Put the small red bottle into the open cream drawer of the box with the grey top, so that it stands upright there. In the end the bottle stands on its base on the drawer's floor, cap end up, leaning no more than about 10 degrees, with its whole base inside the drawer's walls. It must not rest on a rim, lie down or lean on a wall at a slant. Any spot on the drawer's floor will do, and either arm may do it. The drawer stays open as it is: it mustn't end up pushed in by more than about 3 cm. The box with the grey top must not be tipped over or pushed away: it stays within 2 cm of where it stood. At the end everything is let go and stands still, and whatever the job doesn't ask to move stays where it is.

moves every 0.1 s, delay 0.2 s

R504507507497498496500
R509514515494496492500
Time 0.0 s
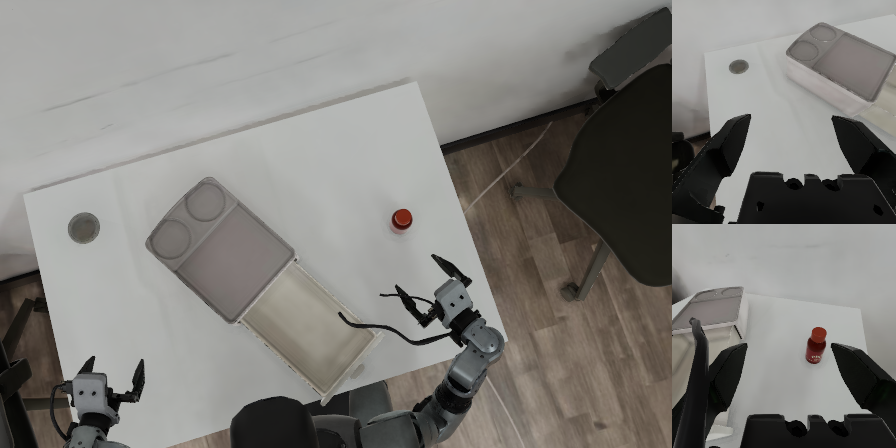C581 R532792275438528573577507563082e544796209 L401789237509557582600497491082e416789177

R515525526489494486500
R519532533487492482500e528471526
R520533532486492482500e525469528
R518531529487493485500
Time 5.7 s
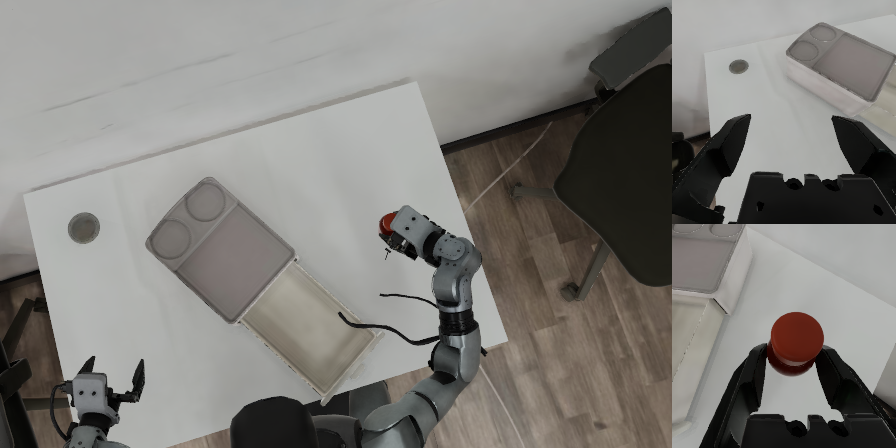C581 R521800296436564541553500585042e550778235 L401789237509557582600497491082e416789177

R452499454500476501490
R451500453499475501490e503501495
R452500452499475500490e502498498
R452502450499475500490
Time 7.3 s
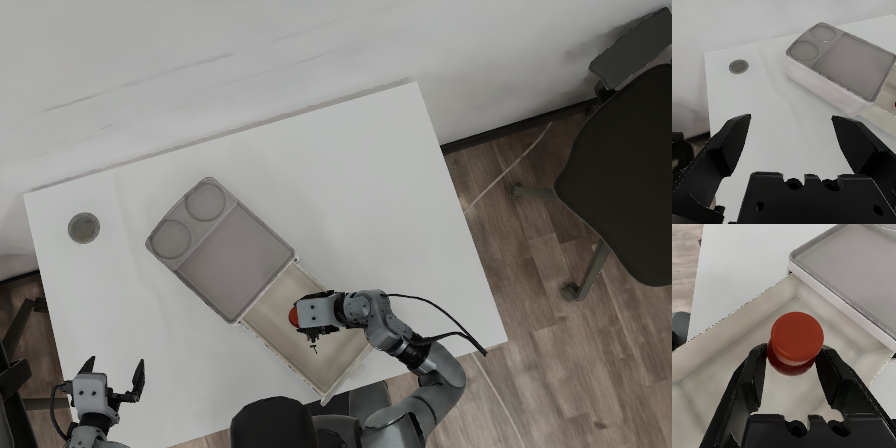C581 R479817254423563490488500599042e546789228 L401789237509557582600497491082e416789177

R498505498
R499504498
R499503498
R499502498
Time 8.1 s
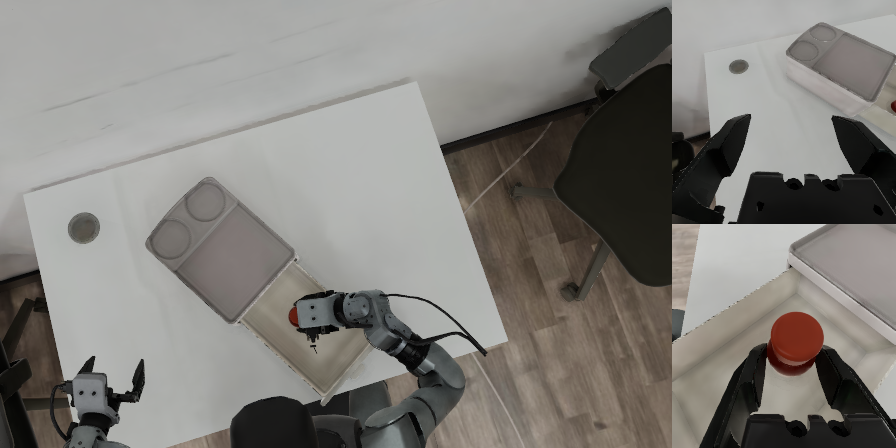C581 R479819254423563490487500599042e545790228 L401789237509557582600497491082e416789177

hold
hold
hold
R500500500500500500532
R500500500500500500532
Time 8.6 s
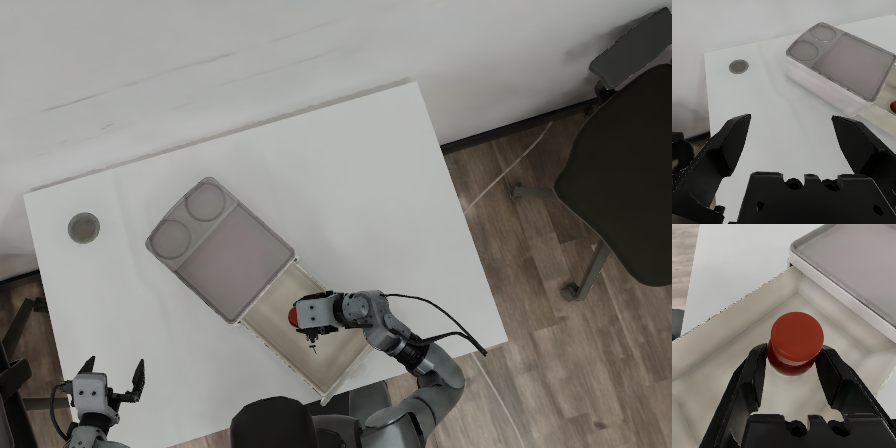C581 R479819254423563490487500599042e545790228 L401789237509557582600497491082e416789177

R500500500500500500527
R500500500500500500508
hold
hold
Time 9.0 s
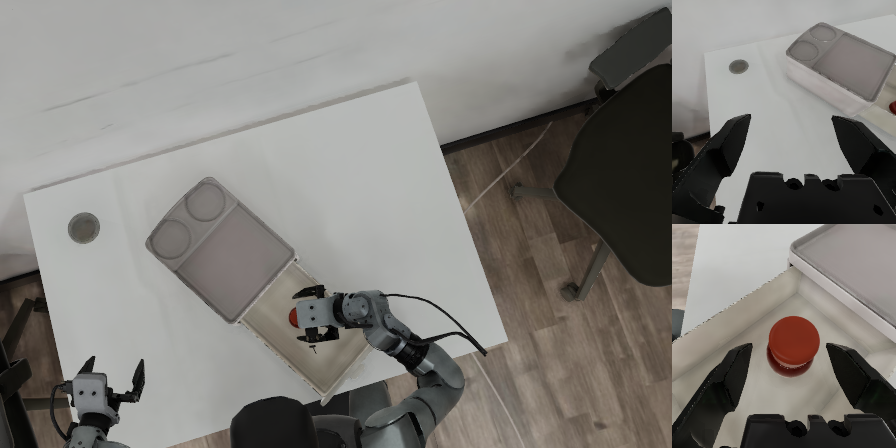C581 R479819254423563490487500599072e545790228 L401789237509557582600497491082e416789177

hold
R507490501
R513480501
R522463502
R527453502
R526455502
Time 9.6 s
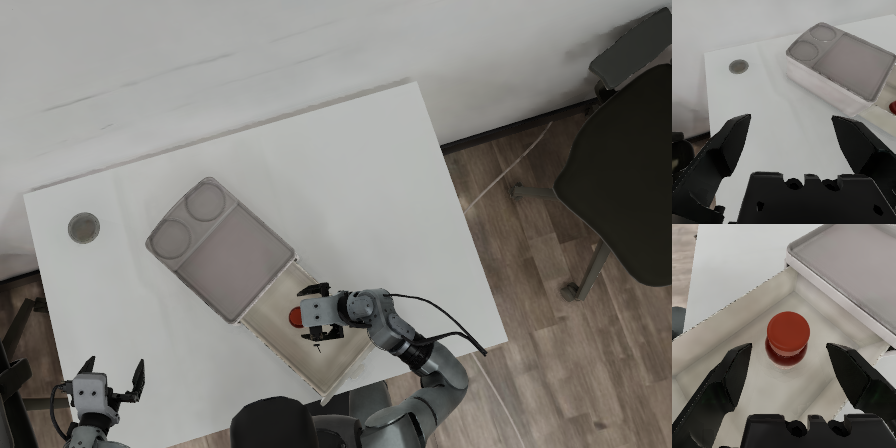C581 R482815255424564491488499599073e547788228 L401789237509557582600497491082e416789177

R522461501
R512476500
R506488500
R501496500
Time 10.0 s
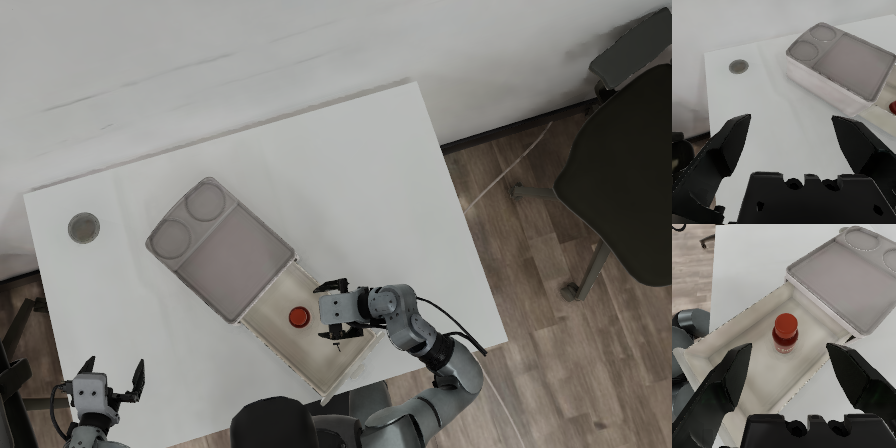C581 R490803256424564491487499599073e552782229 L401789237509557582600497491082e416789177

R501498500
hold
hold
hold
hold
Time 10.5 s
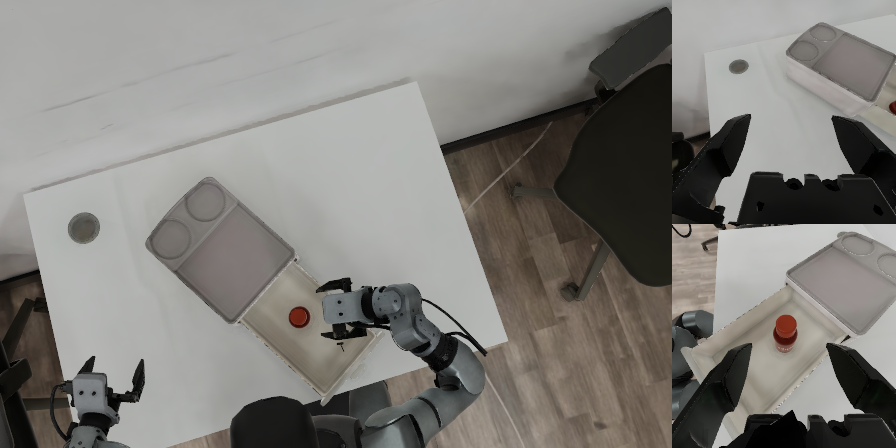C581 R491800256423563491488499599073e553781229 L401789237509557582600497491082e416789177

hold
hold
hold
hold
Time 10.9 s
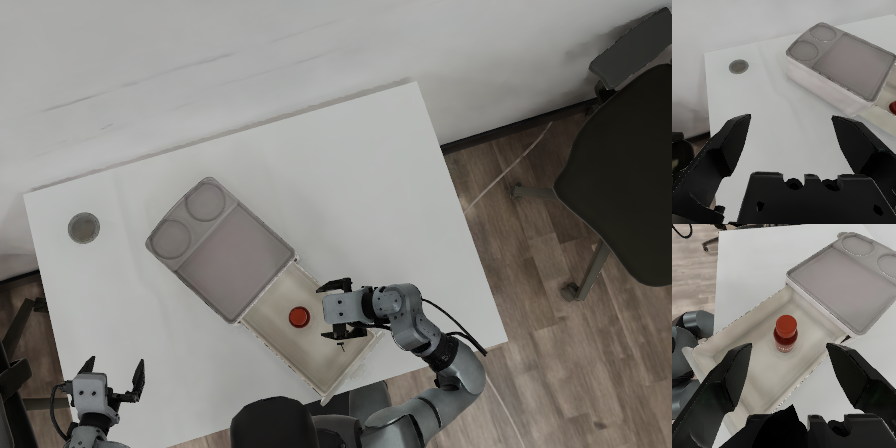C581 R491800256423563491488499599073e553781229 L401789237509557582600497491082e416789177

hold
hold
hold
hold
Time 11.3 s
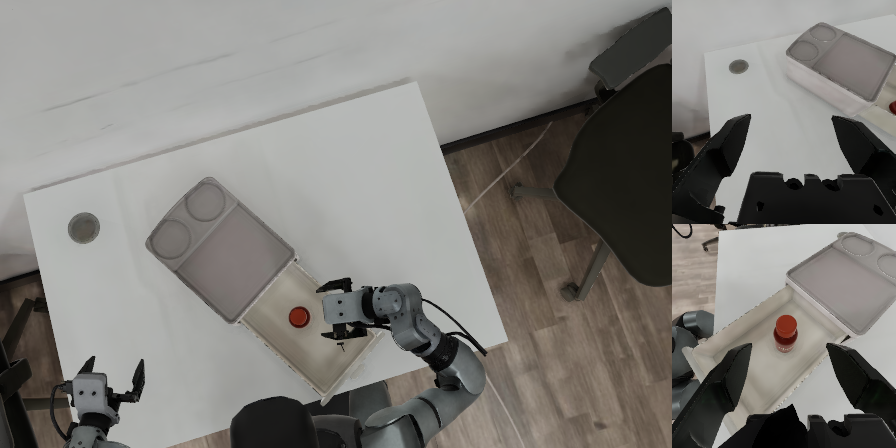C581 R491800256423563491488499599073e553781229 L401789237509557582600497491082e416789177

hold
hold
hold
hold
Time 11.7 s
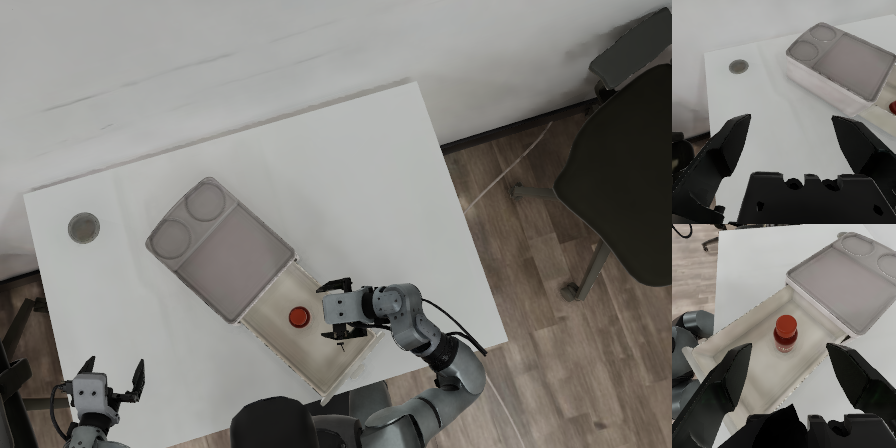C581 R491800256423563491488499599073e553781229 L401789237509557582600497491082e416789177

done
